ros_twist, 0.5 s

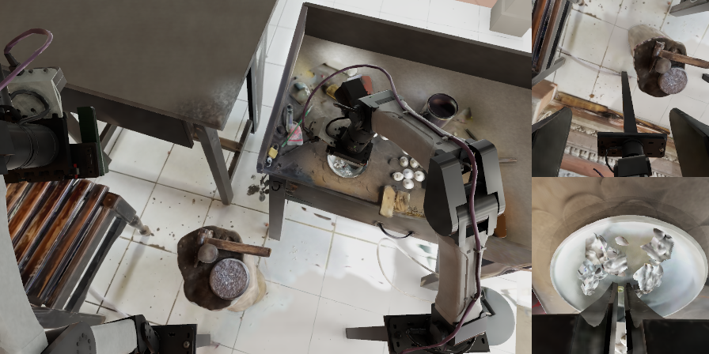R 409 -188 16, 4 11 -99, 92 -38 0, 6. L 274 356 324, 49 0 -87, 3 -100 1, 87. Camera 17 58 839, 40 -2 -91, -4 -100 0

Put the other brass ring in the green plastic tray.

right_twist: {linear: {x: -0.023, y: -0.071, z: 0.131}, angular: {x: 0.09, y: -0.27, z: -0.36}}
right_gripper: {position: 0.002}
left_twist: {linear: {x: 0.000, y: 0.000, z: 0.000}, angular: {x: 0.00, y: 0.00, z: 0.00}}
left_gripper: {position: 0.087}
